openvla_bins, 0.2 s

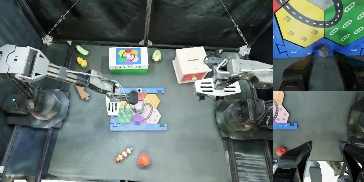R 275 36 707, -2 41 91, 100 2 1, 50. L -114 79 908, -3 41 91, 1 91 -41, 34. Camera 890, 1 -41 -91

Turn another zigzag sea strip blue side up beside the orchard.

128 128 128 128 128 128 216 126 121 117 128 127 126 149
